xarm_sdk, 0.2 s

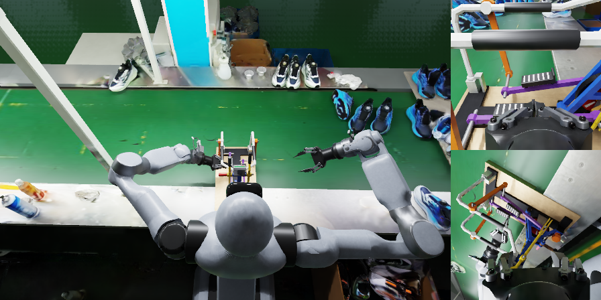R 370 -261 350, 5 72 -69, -85 -34 -40, 65. L 491 37 94, 4 -86 -50, -100 -5 1, 5. Camera -192 33 1330, 54 2 -84, 3 -100 -1
right.set_servo_cartesian([370.1, -260.9, 349.5, -149.8, 36.6, -49.4])
right.set_gripper_position(613)
left.set_servo_cartesian([491.5, 36.6, 94.2, 178.6, -59.9, -86.0])
left.set_gripper_position(46)

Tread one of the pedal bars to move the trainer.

right.set_servo_cartesian([370.2, -261.0, 349.4, -149.8, 36.6, -49.4])
right.set_gripper_position(604)
left.set_servo_cartesian([497.5, 37.1, 98.1, 175.5, -59.6, -83.3])
left.set_gripper_position(0)
